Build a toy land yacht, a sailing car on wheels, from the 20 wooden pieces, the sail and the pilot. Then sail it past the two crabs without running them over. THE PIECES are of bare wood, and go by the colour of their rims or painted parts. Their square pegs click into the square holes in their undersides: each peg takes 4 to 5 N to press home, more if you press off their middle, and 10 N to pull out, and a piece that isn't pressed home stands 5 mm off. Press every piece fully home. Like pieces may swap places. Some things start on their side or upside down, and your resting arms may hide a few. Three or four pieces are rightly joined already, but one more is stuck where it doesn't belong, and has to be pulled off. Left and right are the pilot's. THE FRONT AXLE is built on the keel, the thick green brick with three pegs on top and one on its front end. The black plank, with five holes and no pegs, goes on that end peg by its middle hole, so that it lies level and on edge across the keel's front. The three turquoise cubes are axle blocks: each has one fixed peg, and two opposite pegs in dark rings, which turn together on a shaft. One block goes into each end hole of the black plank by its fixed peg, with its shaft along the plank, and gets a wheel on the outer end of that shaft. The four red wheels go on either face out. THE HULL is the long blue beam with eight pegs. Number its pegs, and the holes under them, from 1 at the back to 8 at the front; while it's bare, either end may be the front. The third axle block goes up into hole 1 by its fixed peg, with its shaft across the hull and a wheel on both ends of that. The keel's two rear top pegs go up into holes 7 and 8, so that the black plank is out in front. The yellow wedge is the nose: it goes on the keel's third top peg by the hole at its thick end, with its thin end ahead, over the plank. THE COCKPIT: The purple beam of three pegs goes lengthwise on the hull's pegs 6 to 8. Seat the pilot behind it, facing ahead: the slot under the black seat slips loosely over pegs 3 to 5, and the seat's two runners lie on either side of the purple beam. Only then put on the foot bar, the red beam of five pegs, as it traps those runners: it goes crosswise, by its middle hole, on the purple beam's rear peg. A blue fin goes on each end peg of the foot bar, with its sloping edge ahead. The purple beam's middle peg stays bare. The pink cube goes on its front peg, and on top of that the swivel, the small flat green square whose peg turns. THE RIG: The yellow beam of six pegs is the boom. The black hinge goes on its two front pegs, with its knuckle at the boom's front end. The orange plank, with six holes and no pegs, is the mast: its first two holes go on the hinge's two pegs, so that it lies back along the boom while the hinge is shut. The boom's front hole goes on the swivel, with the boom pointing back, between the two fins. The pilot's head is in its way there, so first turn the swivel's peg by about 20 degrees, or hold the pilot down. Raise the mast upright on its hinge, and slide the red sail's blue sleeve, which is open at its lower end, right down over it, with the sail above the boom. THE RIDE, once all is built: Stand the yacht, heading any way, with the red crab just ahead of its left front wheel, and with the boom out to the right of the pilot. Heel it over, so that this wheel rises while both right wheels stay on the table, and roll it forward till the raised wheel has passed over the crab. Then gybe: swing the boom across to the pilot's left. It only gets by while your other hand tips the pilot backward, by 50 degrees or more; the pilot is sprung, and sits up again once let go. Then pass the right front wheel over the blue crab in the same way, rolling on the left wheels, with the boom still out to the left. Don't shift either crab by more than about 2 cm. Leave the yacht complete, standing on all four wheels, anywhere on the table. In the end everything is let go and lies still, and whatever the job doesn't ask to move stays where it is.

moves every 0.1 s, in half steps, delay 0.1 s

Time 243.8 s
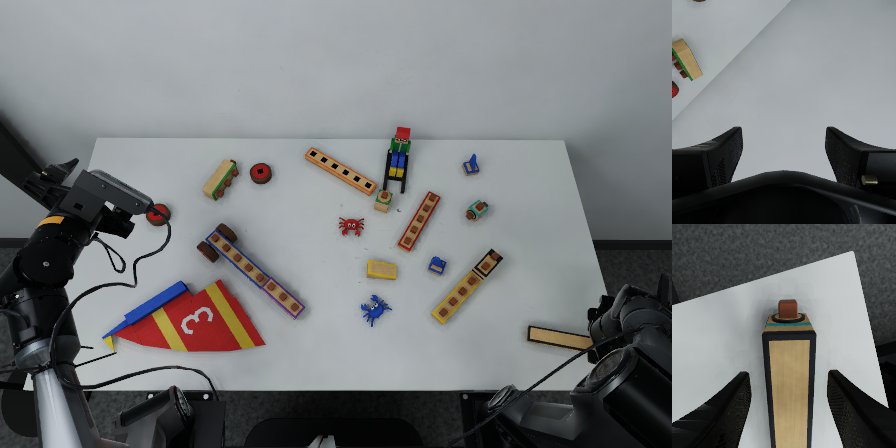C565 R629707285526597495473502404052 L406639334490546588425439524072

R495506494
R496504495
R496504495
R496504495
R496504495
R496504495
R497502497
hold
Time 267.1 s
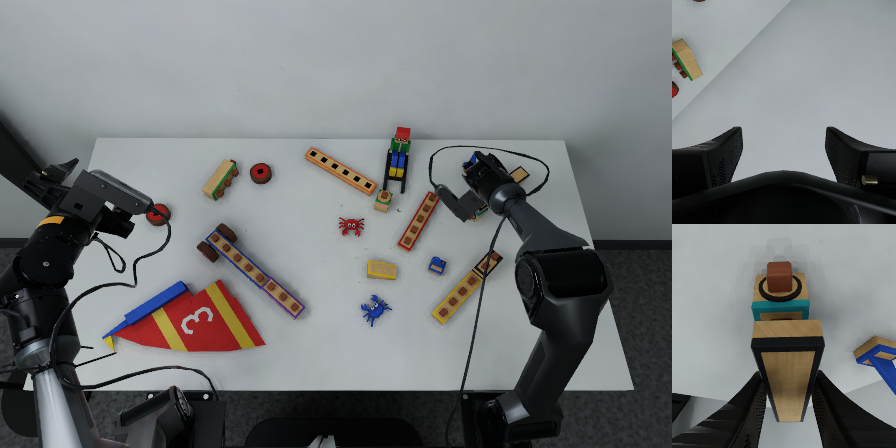C565 R589704363540587530444497583031 L406639334490546588425439524072

R506494499
R506494499
R506494499
R506494499
R504494500
R503494501
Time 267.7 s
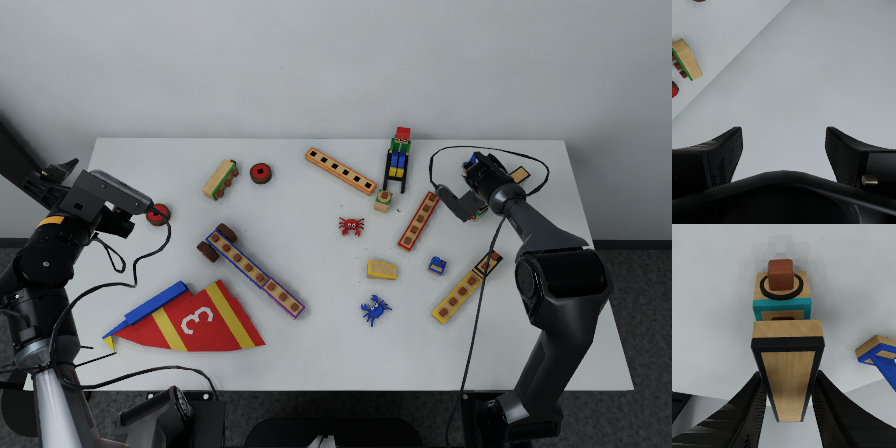C565 R589704362541586530444498583031 L406639334490546588425439524072

R502494499
R502496499
R502494499
R500494500
R502494499
R502494499
R503494501
R502496499
R500496500
R500494500
R500494500
R502494499
R502494499
R503494501
R502494499
R500494500
R500494500
R502496499
R503494501
R502494499
R500490500
R500484500
R502488499
R504494500
R503494501
R501492502
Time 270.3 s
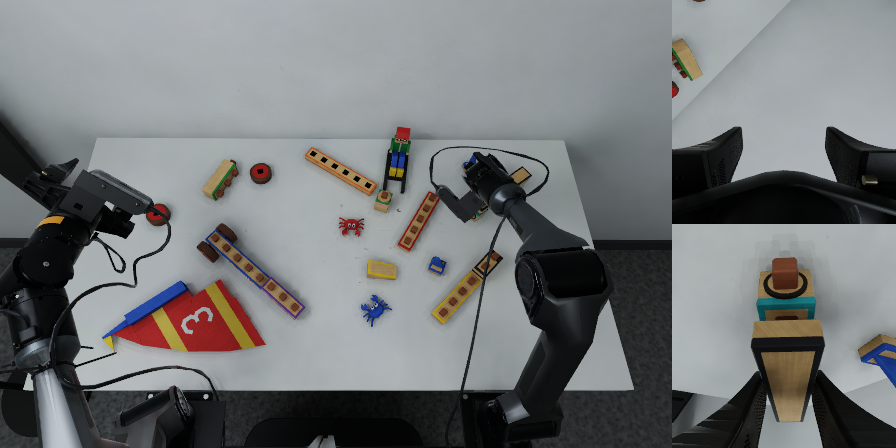C565 R589704362541586530444498583031 L406639334490546588425439524072

R501492502
R501492502
R501492502
R501492502
R501492502
R501494502
R501494502
R501494502
R501494502
R501494502
R500496500
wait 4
R503500501
R503500501499500503490
R503502501
R503504501
R501504502
R501504502
R500508500
R499510498
R500512496498500501490
R500514496496500502490
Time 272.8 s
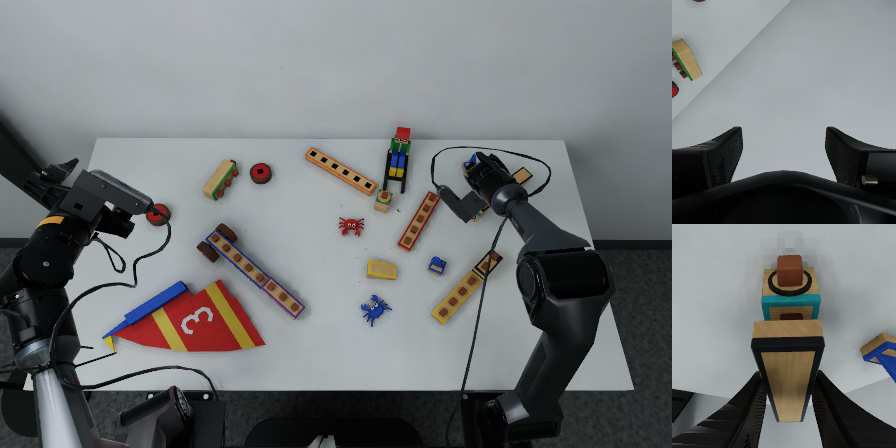C565 R590704362541586529444499583031 L406639334490546588425439524072

R499512498
R500510500
R500510500
R500510500
R500510500
R500510500
R500510500
R500508500
R500508500
R500508500
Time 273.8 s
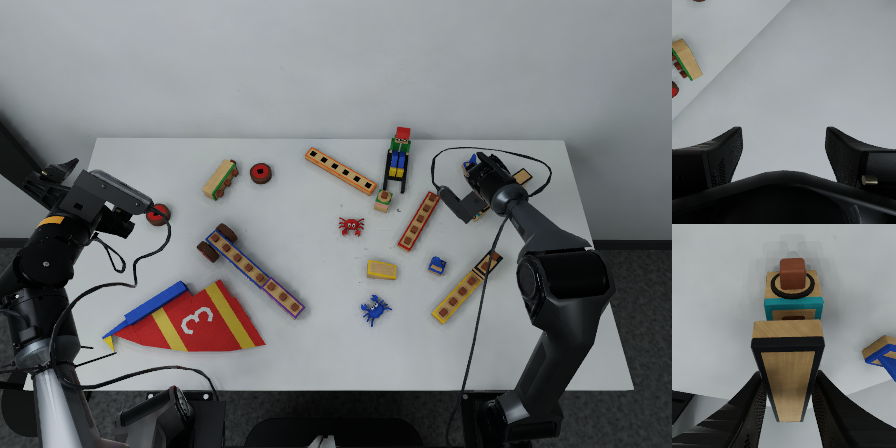C565 R590704361541587529445499583031 L406639334490546588425439524072

R500508500
R500508500
R500506500
R500506500
R500506500
R498506501
R498506501
R500506500
R499506498
R499506498
R499506498
R499506498
R499506498
R499506498
R499506498
R498492501
R498480501502500499490
R497482503
R496482506505500498490
R496482506
R496482506
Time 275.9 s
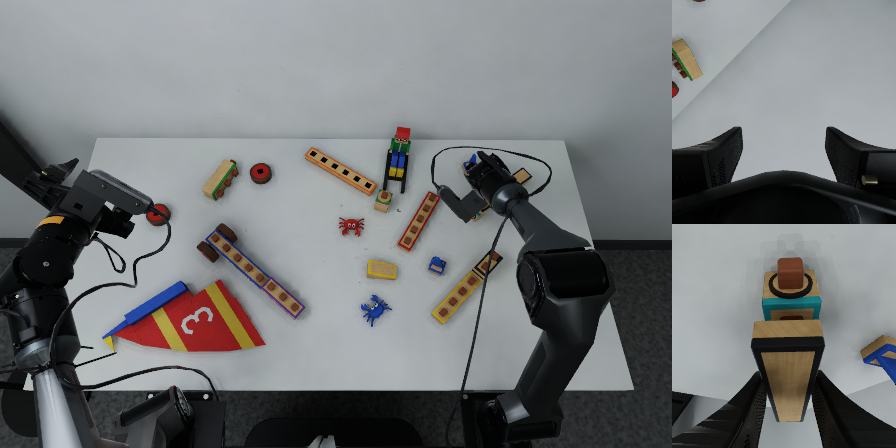C565 R590704362540587529444498583031 L406639334490546588425439524072

R497482503
R497482503
R498482505
R500484504
R500484504
R498482505
R497482503
R497484503
R500484504
R500482504
R499482503
R497484503
R497484503
R497484503
R497484503
R497484503
R499484503
R499486503
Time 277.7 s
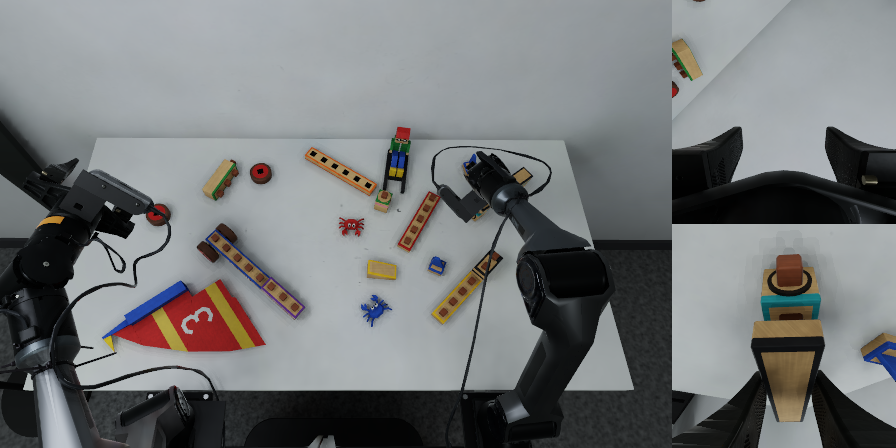C565 R590704362541586529445498583031 L406639334490546588425439524072

R499488503
R499488503
R499488503
R499488503
R499488503
R501488502
R501490502
R501492502
R501494502
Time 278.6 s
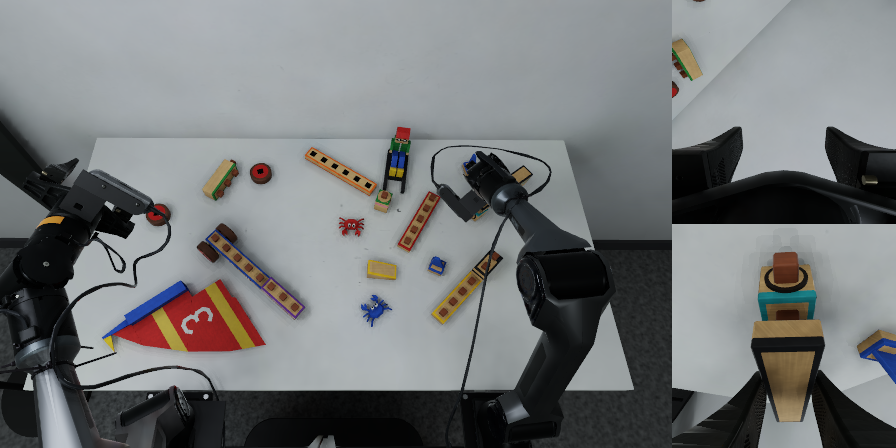C565 R590703362541586530444498583031 L406639334490546588425439524072

R501496502
R501496502
R499496503
R499498503
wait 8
R499502498499498498490
R499504498
R499504498
R500506496
R500506496
R500506496
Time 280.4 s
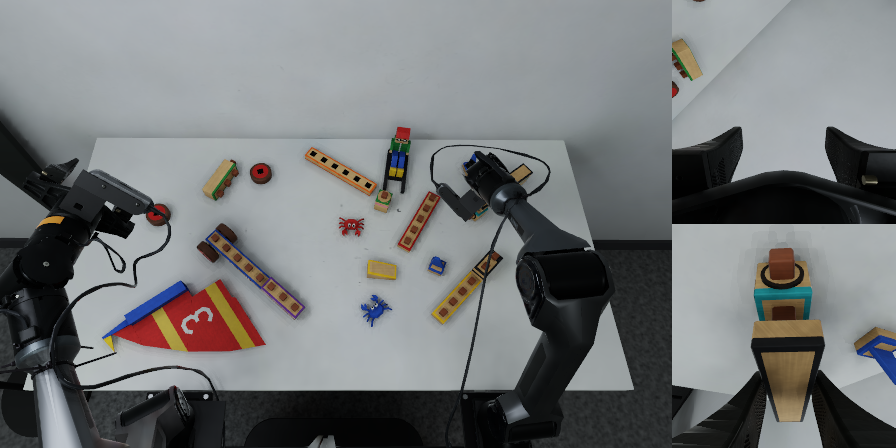C565 R589703363542586531444498583031 L406639334490546588425439524072

R500506496
R500506496
R500506496
R500506496
R500506496
R500506496
R500506496
R500506496
R501504497
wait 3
R502504499
R502508499498500501490
R500508500
R500508500
R500510500
R500512500
R501514497
R501514497496500502490
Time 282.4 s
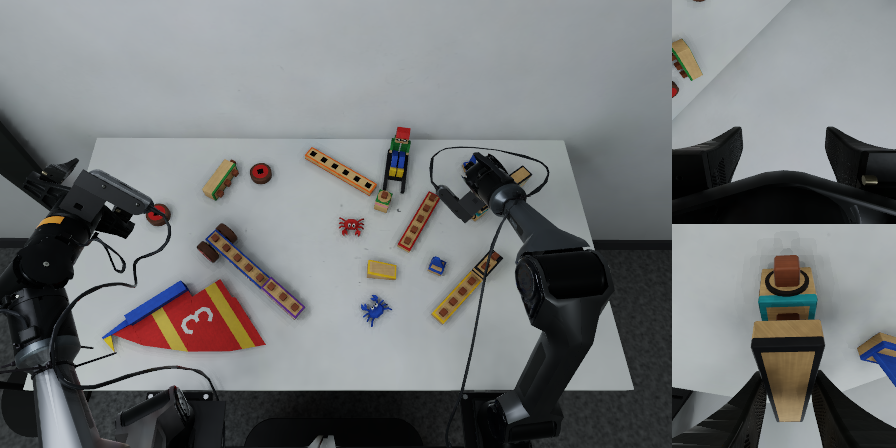C565 R589704362542586530444499583031 L406639334490546588425439524072

R499514498
R499514498
R497514499
R499514498
R499514498
R499514498
R497514499
R497514499
R497514499
R497514499
R497514499
R499514498
R499514498
R498506501
R498498501500500500490
R499498503
hold
R500500504
R500500504
R500500504
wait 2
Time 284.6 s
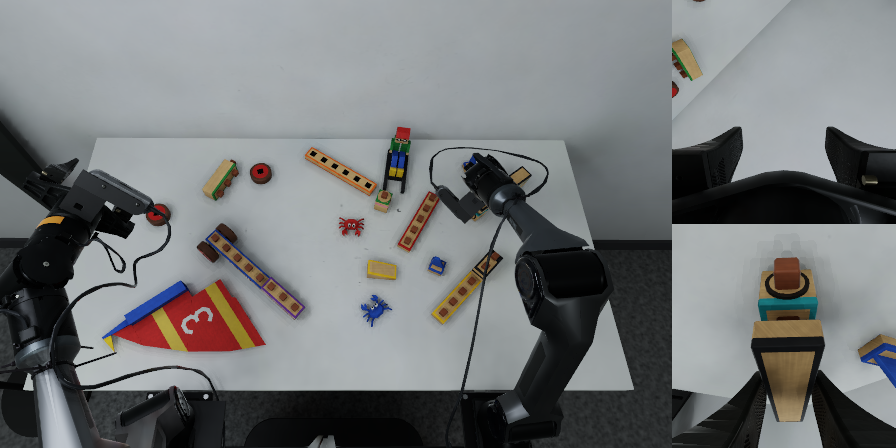C565 R589704362542586530444499583031 L406639334490546588425439524072

hold
R501498502
R501500502
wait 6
R498510495498500501490
R499520487
R499528483494502501490
R499536478492502502490
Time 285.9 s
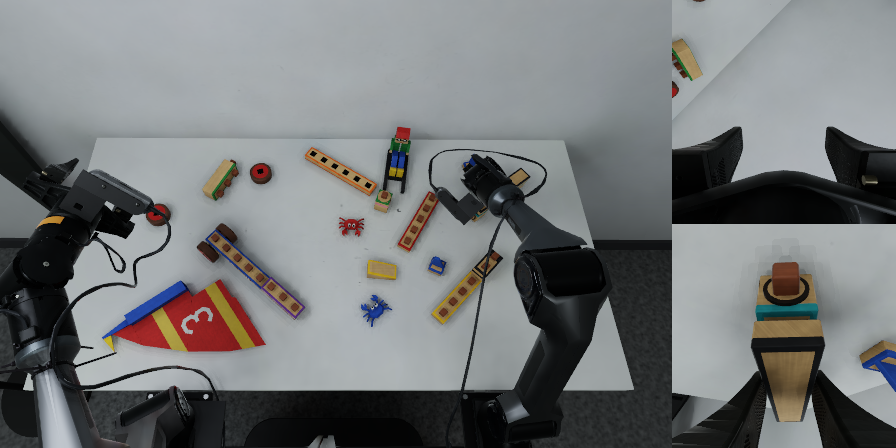C565 R589706362542586530444499583031 L406639334490546588425439524072

R501542473487504501490
R501548469486504502490
R499552465487504500490
R500554461488504499490
R500554462488504503490
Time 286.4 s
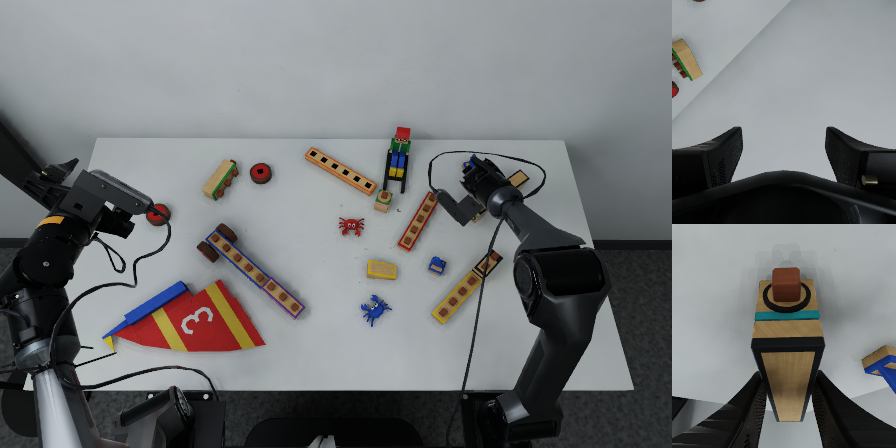C565 R589707362542586530444499583031 L406639334490546588425439524072

R502552466485504507490
R500554467481504506490
R501554469477504506490
R499554465477504502490
R497552469479504497490
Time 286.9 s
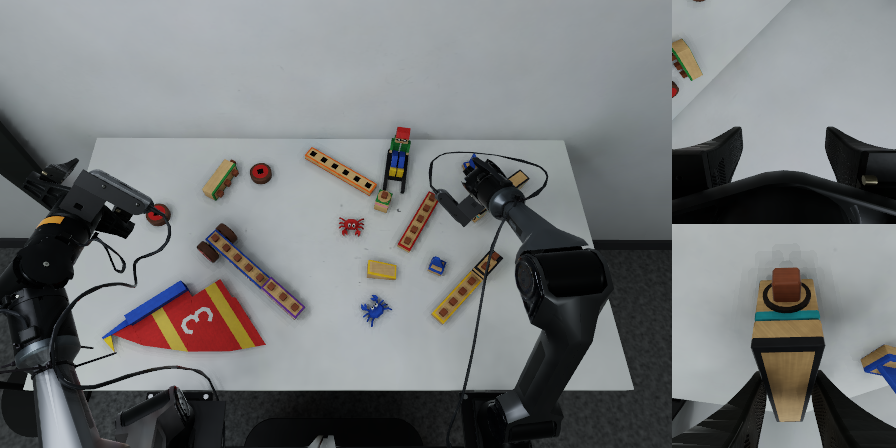C565 R589707362541586530443498582031 L406639334490546588425439524072

R498552466482504499490
R499552465485504500490
R502532479492504502490
R501512493498502501490
R503504497500502500490
R501494502502502499490
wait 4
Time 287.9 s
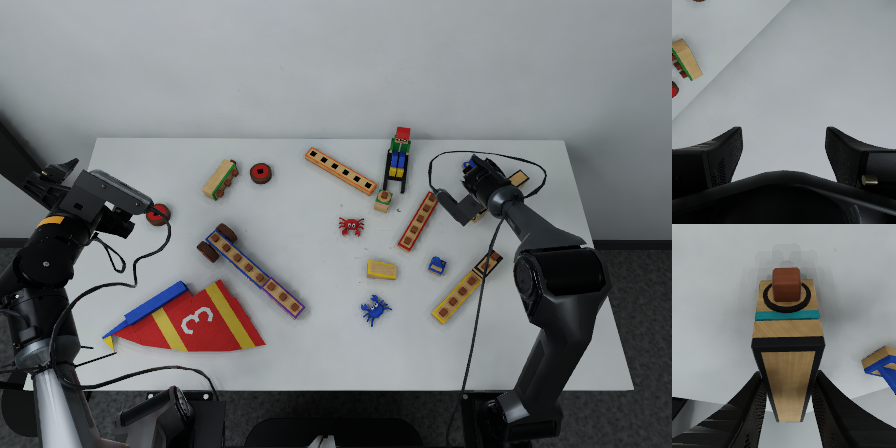C565 R589707362541586529444499583031 L406639334490546588425439524072

hold
hold
hold
L492524512494498492500
L484546527486494484500
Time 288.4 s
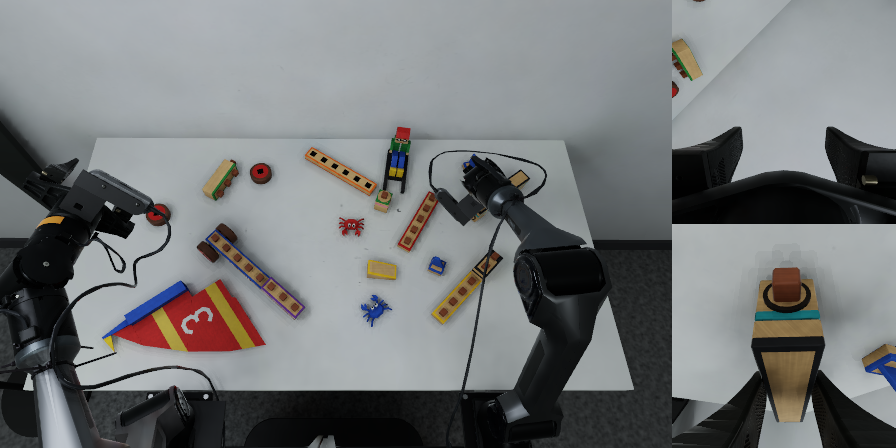C565 R589707362541586529444498583031 L406639334490547588425439524072

L479568536481492478500
L477578541479490474500
L477574537481492478500
L481570535483492477500
L483572534483490477500
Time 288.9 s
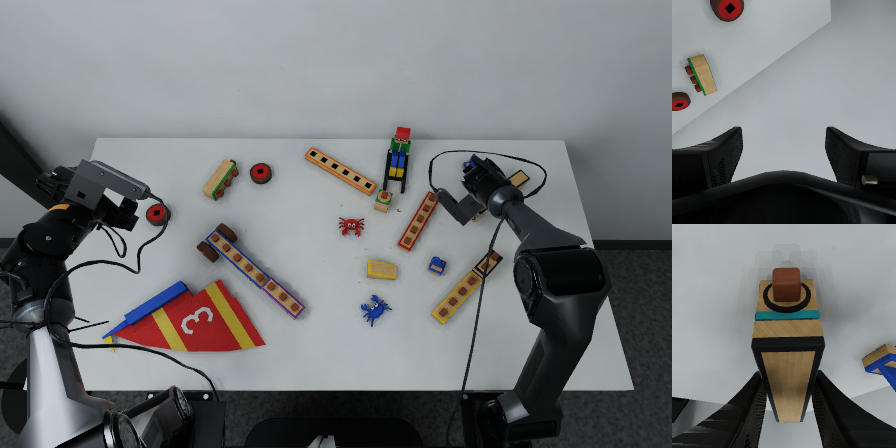C565 R589707362541586529444498583031 L402653340493559581415454527072

L484570532483490477500
L485574529484488479500
L486578528484490479500
L487574526484490479500
L488578523484490479500
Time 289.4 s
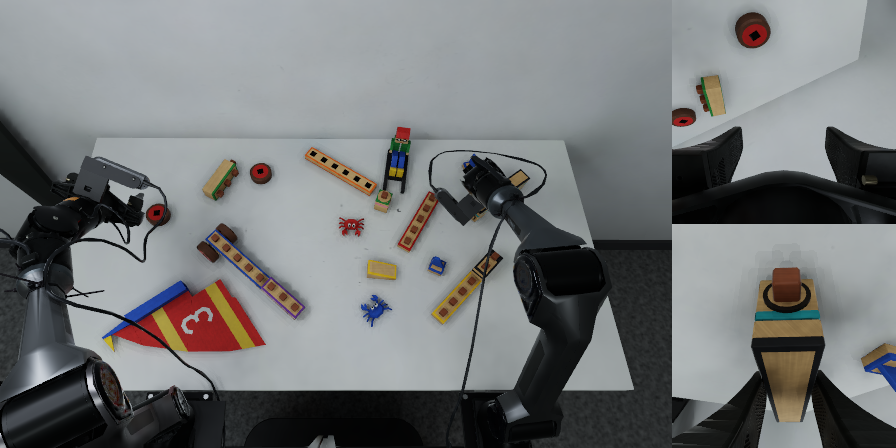C565 R589707362541586530444498583031 L398669345498570572408471526072

L490580522482488480500
L491578519482488480500
L492580517482486480500
L494584511483488481500
L496584511483488481500
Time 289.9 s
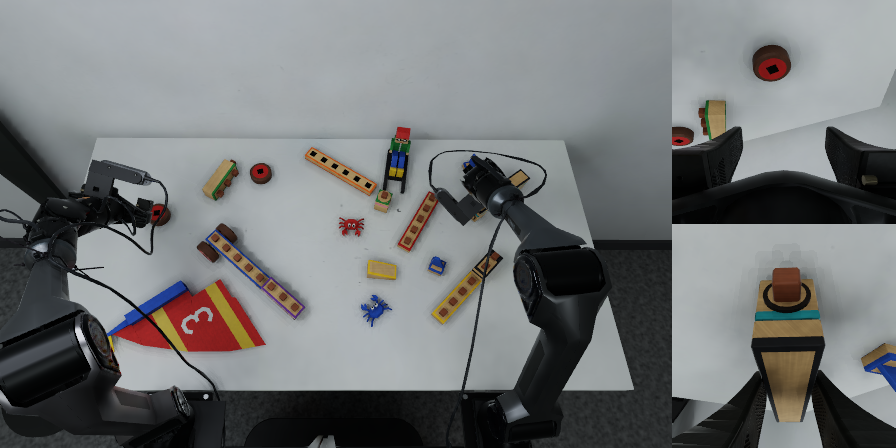C565 R589707362541586530444498583031 L396685348503579562403488520072

L498578510484490483500
L501568511487490486500
L502558510489492490500
L502546510491494491500
L503538512495496494500
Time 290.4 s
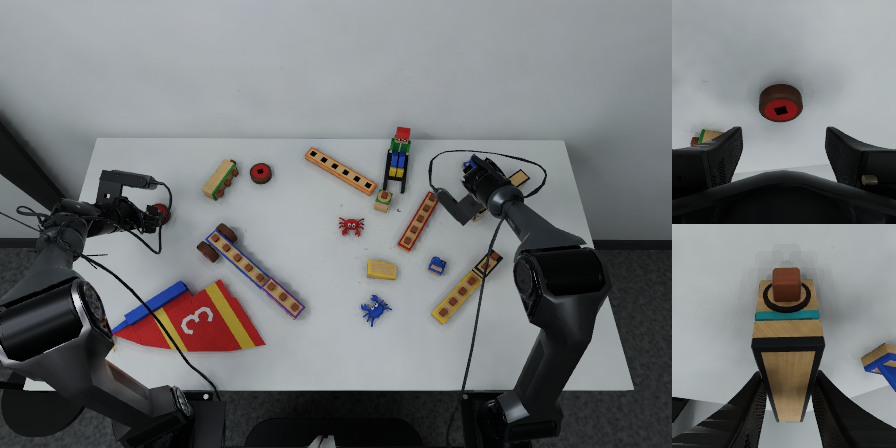C565 R589707362541586530444498583031 L395700349507585553401500514072

L503530512
L504524514
L504520514
L503520512
L503518512500500500500
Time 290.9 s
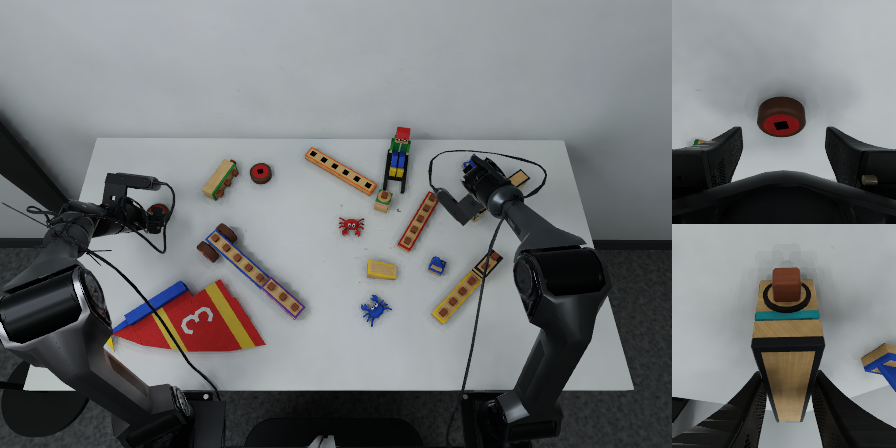C565 R589707362541586530444498583031 L395706351508585551401502512072

L505520511
L504514509
L503510507
L502506505
L504504505
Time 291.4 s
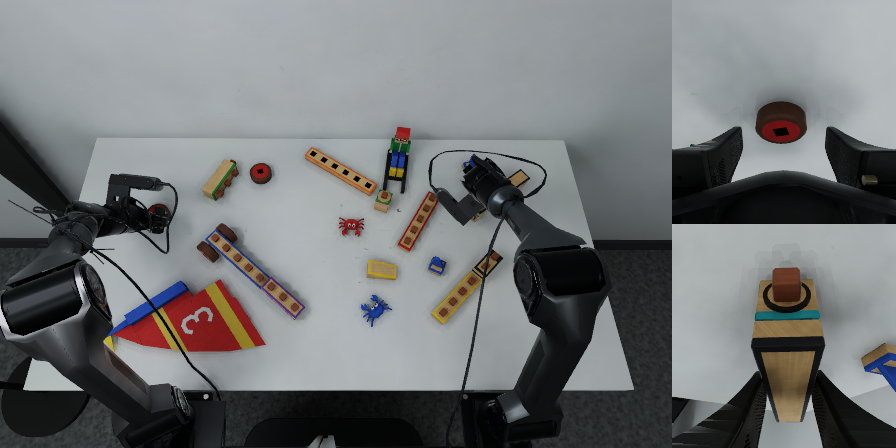C565 R589707362541586530444498583031 L395708352508586551401503511072

L503504503
L503502503
L503504503
L503504503
L503504503
L503504503
L503504503
L503502503
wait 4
L502512508
L501522513
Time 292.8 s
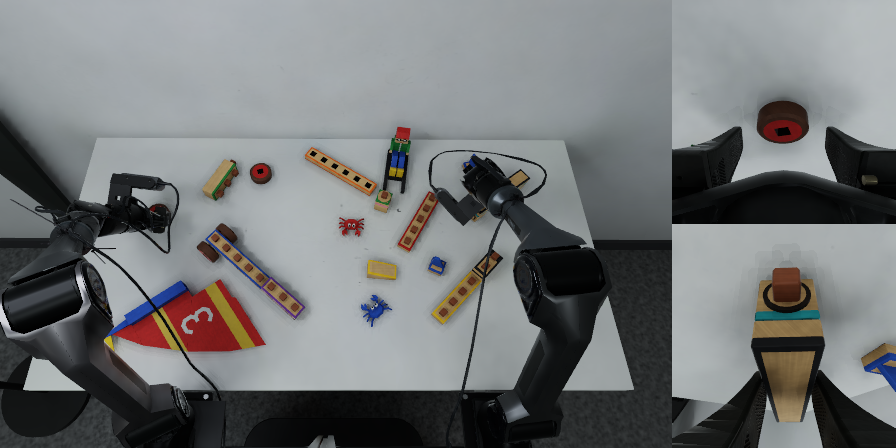C565 R589707362541586530444498583031 L396709352508585551401502512072

L501520513498502501500
L501518511
L501516511
L500516509
L501516511
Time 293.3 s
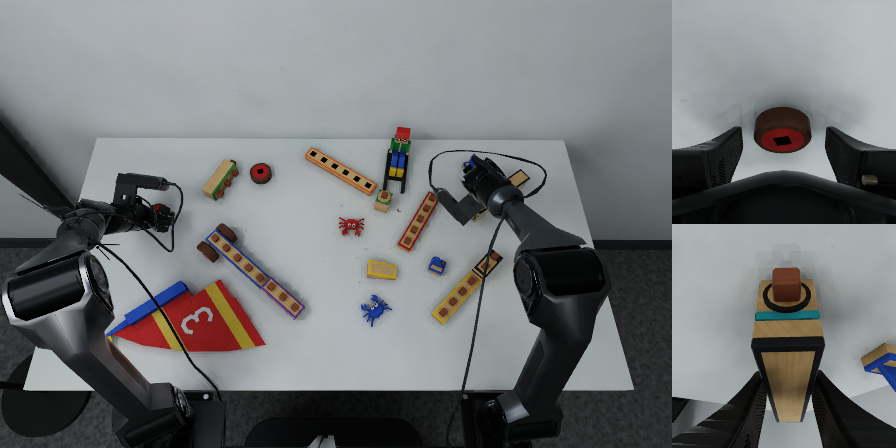C565 R589707362541586530444498583031 L396713354508586550401502513072

L501514511
L502512508
L502510508
L501508506
L500504504
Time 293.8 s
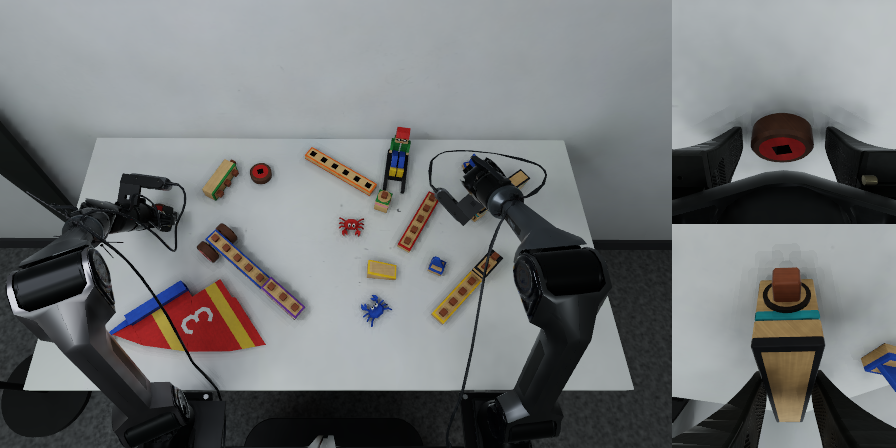C565 R589707362541586530444498583031 L396716356508586550401502513072

hold
hold
hold
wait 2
L500500500501500497465
L500500500501500497465
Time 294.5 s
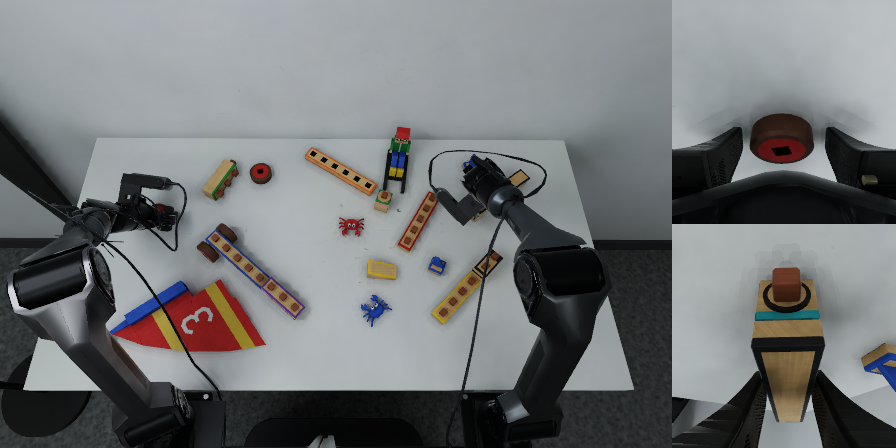C565 R589707362541586530444498583031 L396716357508586550401502513065

L502500499500500500479
L502500499500500500487
L502500499499500498487
L499500498499500498487
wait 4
R489466501504500505490 L503474501499500503490
R478432501509500509490 L502446504501502506490
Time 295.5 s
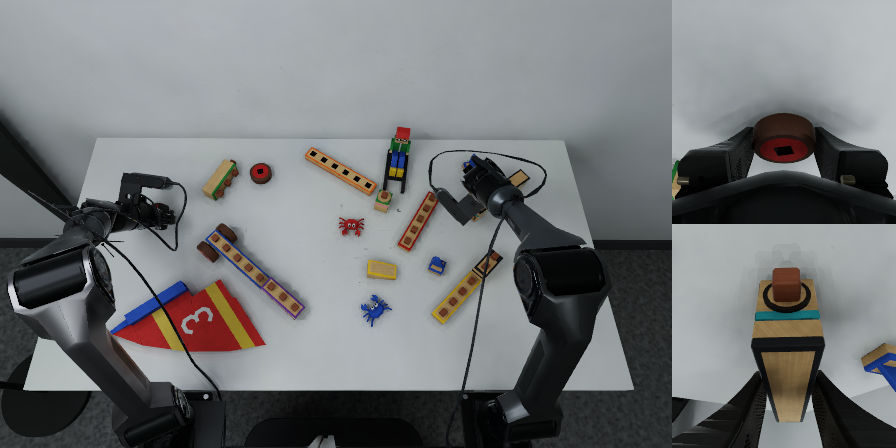C565 R589707362541586530444498583031 L396716357508586551401502513051

R457418493514500520490 L508446512504506518490
R441422485517502527490 L515456519505512526490
R439442482515502528490 L517474523506514528490
R435454477513502529490 L516476530511514530490
R433456473514500531490 L517470536517514532490
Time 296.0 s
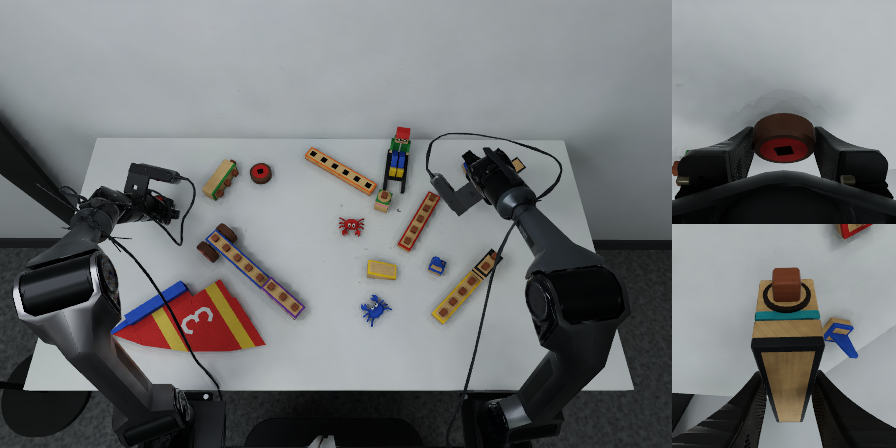C565 R581693361530587538447483583031 L399710360502586551402491519051

R436458476514500531490 L517468536516514530490
R435452477517500532490 L525468535517514527490
R432448476518500534490 L531466534519516527490
R435452479517500532490 L531466534520516524490
R436448476518500534490 L538462535523518522490
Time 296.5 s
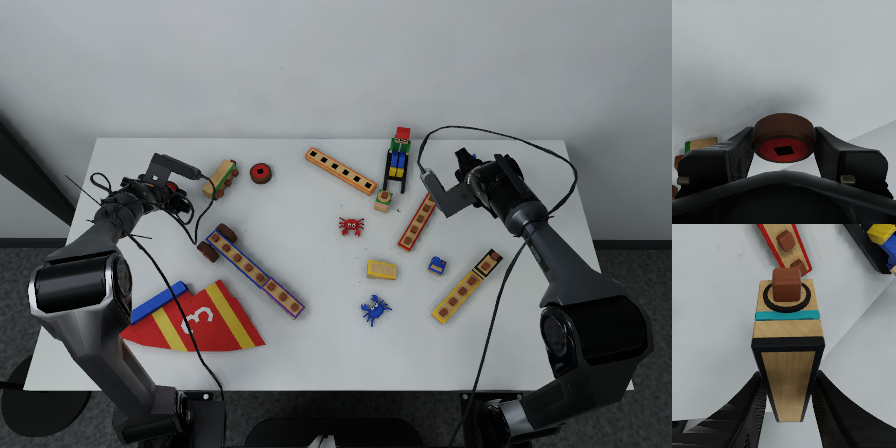C565 R569683356513588546452465580031 L405706367493580560409470528051

R435446473517500536490 L545458537525520521490
R440448475516500535490 L546458534524520518490
R443448476515500533490 L553454535525520517490
R446450474516500530490 L561452534527522516490
R454456477514500526490 L558454531525522515490
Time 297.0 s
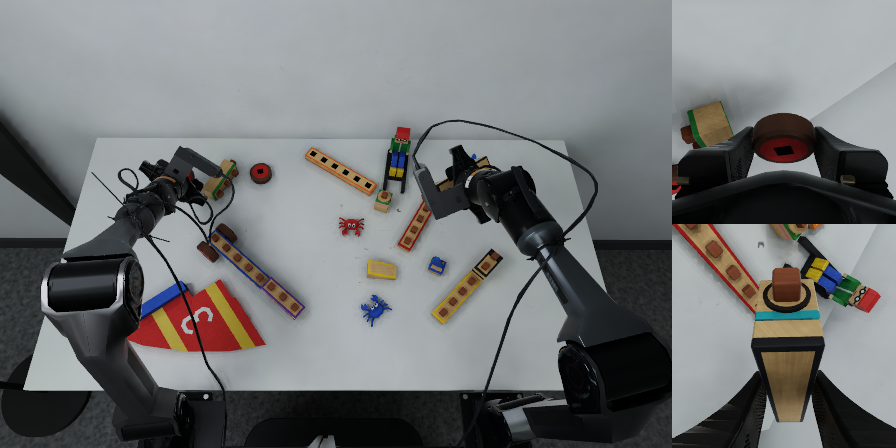C565 R558673351496584555462448576031 L415700374493570571417456535051

R456458476513500525490 L564452526526524513490
R458460475511500524490 L568450524527524512490
R461462476510502522490 L572450522526524510490
R471474485507502516490 L576450518525524506490
R484486494505502511490 L579450514526526504490
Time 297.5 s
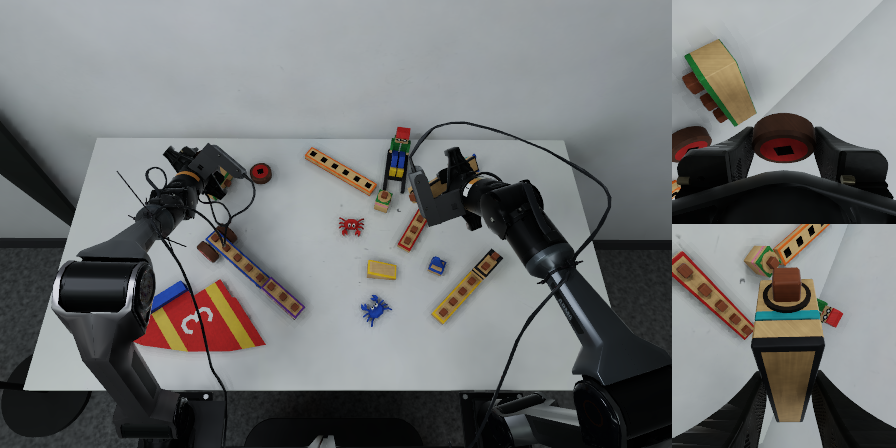C565 R550666346485579560467439572031 L428694380500558581428444540051

R493492499503502507490 L580448512526526504490
R494494501503502507490 L584450506525528502490
R496494500503502507490 L587450502525528502490
R496494500503502507490 L590450499524528500490
R496494500502502505490 L563460498520520500490
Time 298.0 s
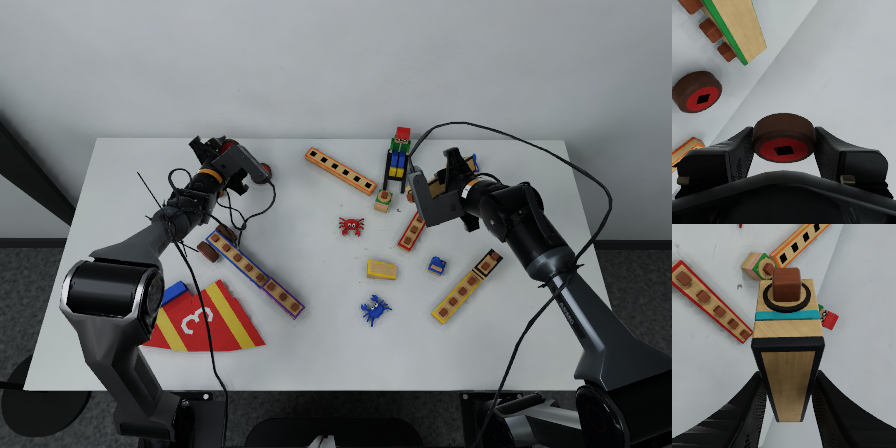C565 R549666345484578560468438572031 L444687382514547587437436544051

R496494500502502505490 L563460493518520496490
R496494500502502505490 L569460488518522496490
R496494500502502505490 L584454486520526495490
R496494500502502505490 L567462487516522497490
R496494502502502505490 L565462484515522495490
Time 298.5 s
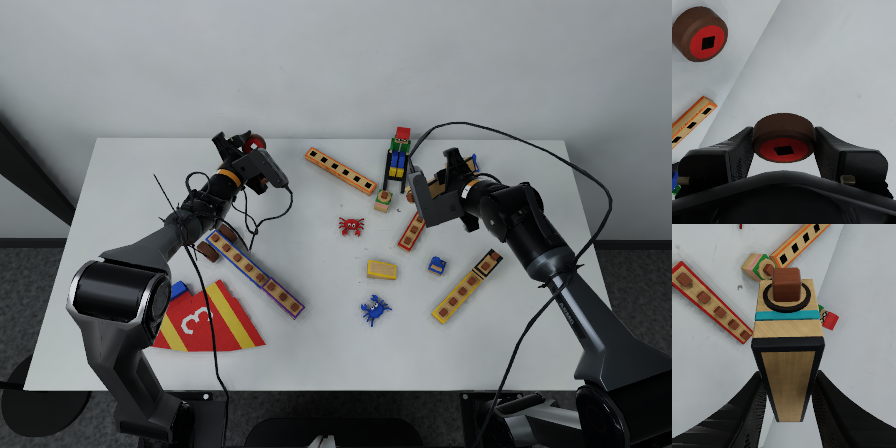C565 R549666345484578560469438572031 L457682382528538588443432547051

R496494502502502505490 L571460478517524494490
R498496501 L584456473519528494490
R498496501 L566464476515522495490
L565464473513522494490
L570464466515524493490
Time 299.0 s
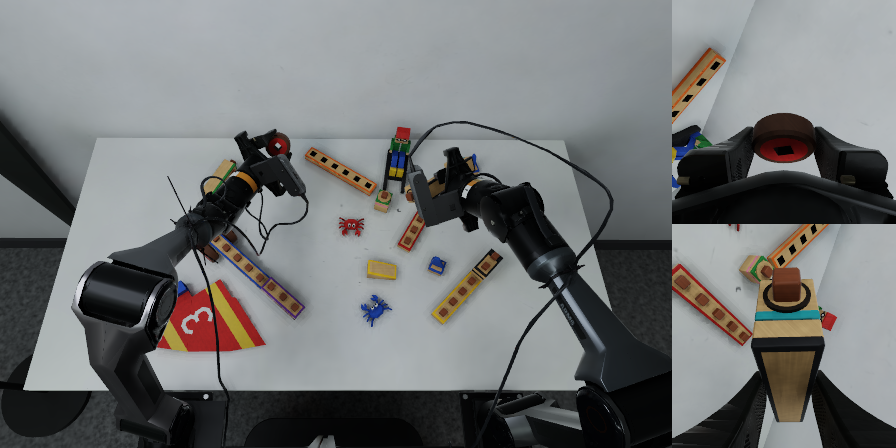C565 R549665345483578561470437572031 L470678379541530586449429549051

L583460460516530491490
L565466468512524492490
L562466463512524492490
L566464457512526492490
L578460449514530492490
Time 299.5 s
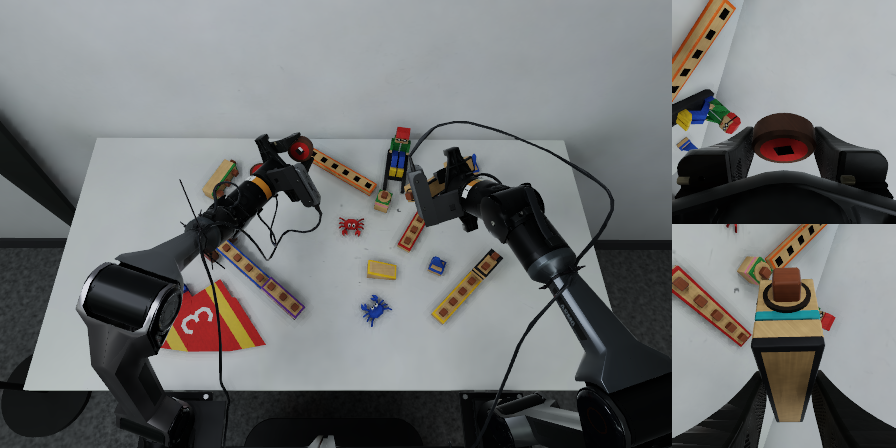C565 R549665345483577561471437572031 L483674374555523580455427552051

L561466459511524491490
L558468454509524491490
L562470448509526491490
L573468438509532491490
L555470451507526492490
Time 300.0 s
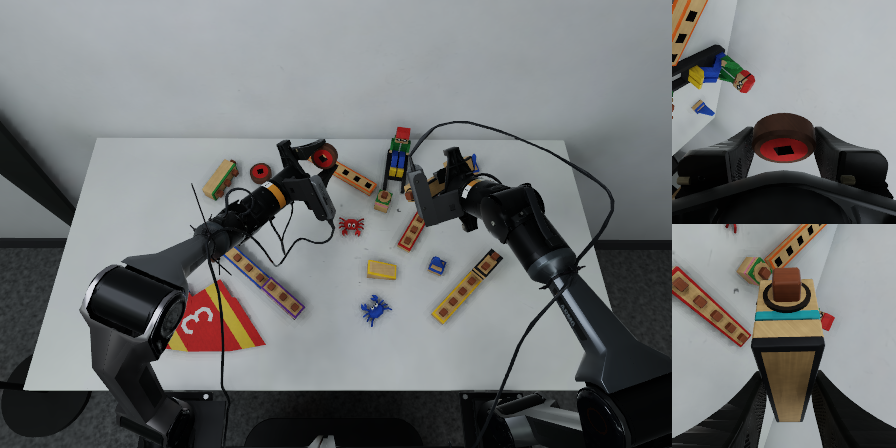C565 R549665345482577561471437572031 L495670367568516571461426555051

L552470445507526490490
L556470439507528490490
L566468428508532490490
L549474443507524490490
L547474439505526491490
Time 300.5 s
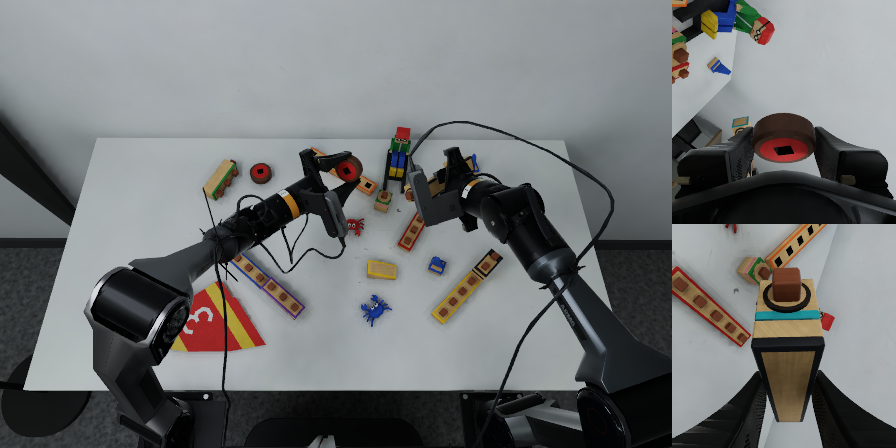C565 R549665345482577561471437572031 L507667357580511559468425558051

L548474432505528491490
L556472420505534491490
L542476437503526492490
L537478437503524492490
L534480439503524492490
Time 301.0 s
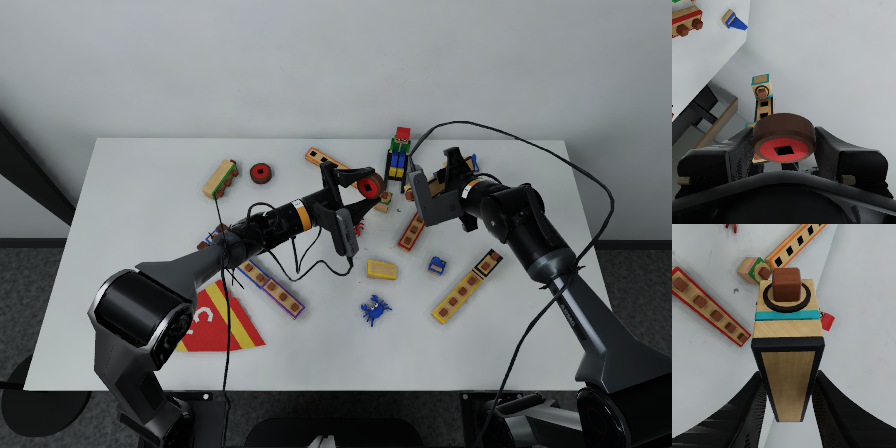C565 R549665345482577561471437572031 L516664347589507545475425561051

L534480439503524492490
L531480442501522493490
L521484455499518494490
L522488470499514494490
L522492481500510496490
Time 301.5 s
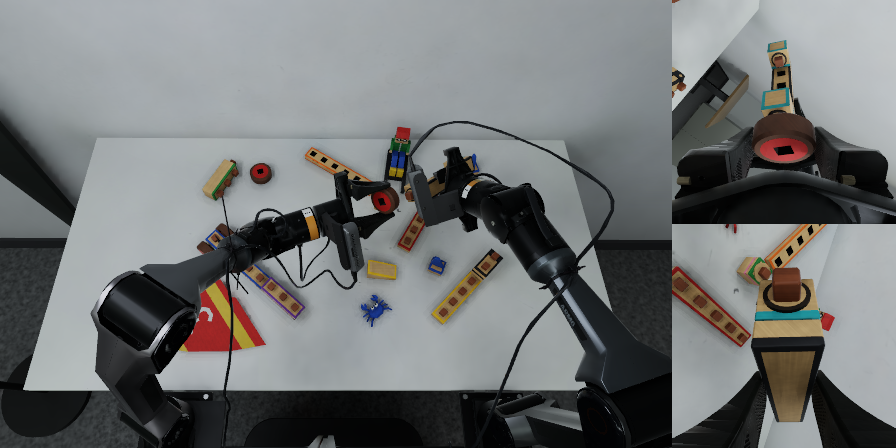C565 R549665345482577561471437572031 L522663340594504534481425563051

L523494487500510496490
L522498490500508496490
L521498493500508496490
L521498493500508496490
L521496493500508496490
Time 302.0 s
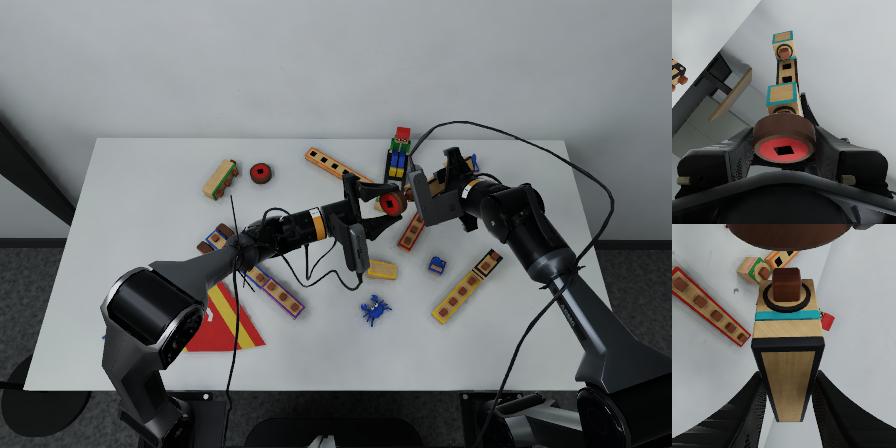C565 R549665345482577561471437572031 L525663339595503530482425563051

L516496491498506496490
L510496489498506496490
L507494490
L505494491
L505494491
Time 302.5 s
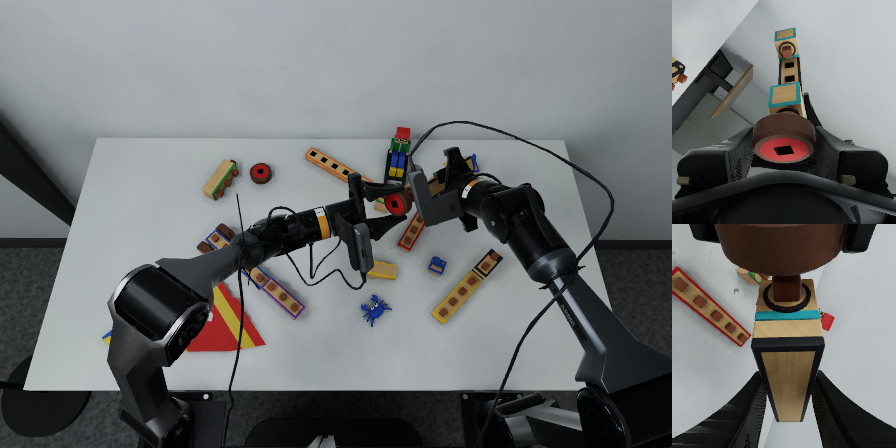C565 R549665345482577561471437572031 L527664339596503529483425564051

L505494491
L503494492
L504494489
L504494489
L502494490
L502494490
L503494492
L503494492
L503494492
L503494492
L503494492
L503494492
L502496495
L501498497
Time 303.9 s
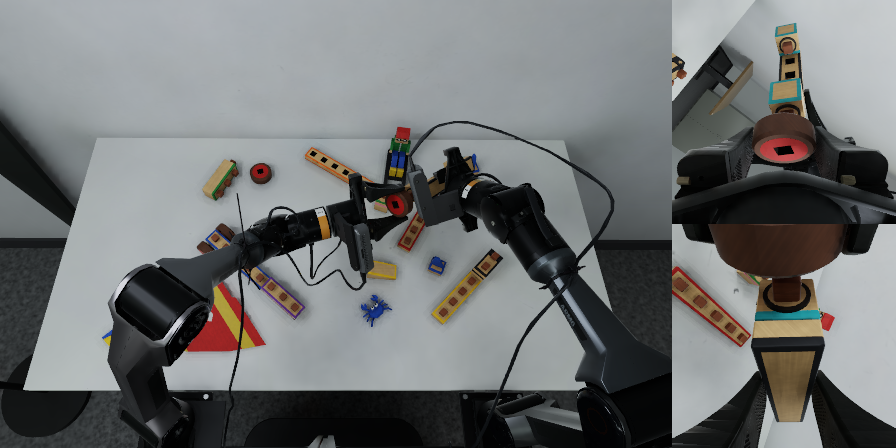C565 R549665345482577561471437572031 L528663338596502528483425564051

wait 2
L504496500503500501490
L511492504
L512494508
L510502508
L504510509
